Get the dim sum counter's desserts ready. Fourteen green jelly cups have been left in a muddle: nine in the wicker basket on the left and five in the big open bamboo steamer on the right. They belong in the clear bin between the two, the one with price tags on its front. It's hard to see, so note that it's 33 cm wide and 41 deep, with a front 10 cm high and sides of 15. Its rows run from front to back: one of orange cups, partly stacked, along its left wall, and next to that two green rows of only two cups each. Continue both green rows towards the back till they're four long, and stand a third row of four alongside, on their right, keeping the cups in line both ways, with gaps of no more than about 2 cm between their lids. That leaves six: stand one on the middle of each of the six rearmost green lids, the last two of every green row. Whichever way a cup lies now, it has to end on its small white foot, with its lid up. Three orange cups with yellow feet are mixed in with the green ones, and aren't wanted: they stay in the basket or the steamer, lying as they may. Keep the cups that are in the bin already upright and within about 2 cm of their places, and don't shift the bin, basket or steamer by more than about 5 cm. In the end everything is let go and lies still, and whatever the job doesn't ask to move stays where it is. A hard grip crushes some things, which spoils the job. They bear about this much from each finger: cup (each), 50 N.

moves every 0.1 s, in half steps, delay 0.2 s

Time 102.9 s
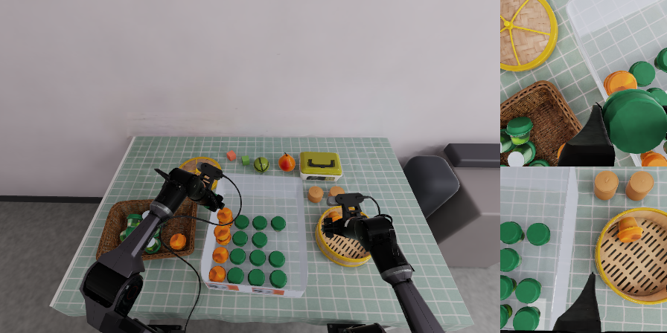C551 R560680334498587550600499505074 L463681358515594532581506442059

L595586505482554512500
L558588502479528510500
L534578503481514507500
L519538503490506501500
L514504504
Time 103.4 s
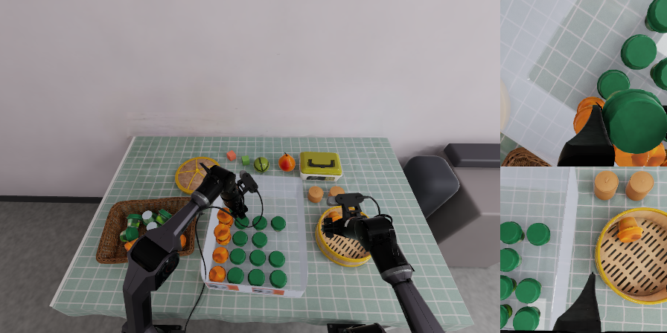C551 R560680334498587550600499505074 L481698358513598512549504413059

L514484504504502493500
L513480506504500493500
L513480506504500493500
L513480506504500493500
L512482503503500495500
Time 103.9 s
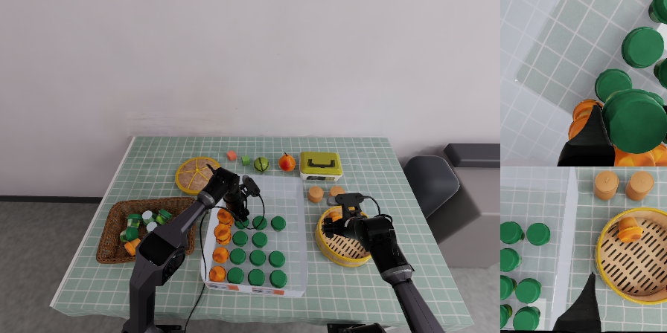C551 R560680334498587550600499505074 L482703358511599508548502412059

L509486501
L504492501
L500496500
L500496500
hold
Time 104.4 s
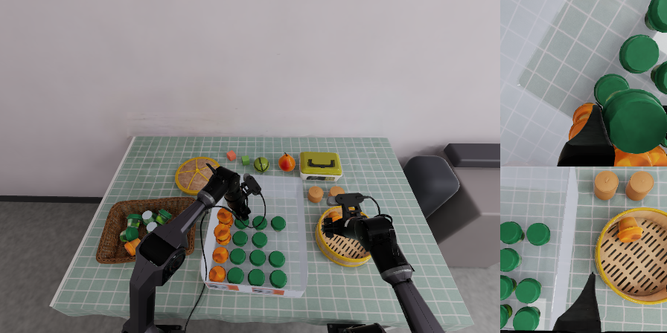C551 R560680334498587550600499505074 L483702359513599509547502412059

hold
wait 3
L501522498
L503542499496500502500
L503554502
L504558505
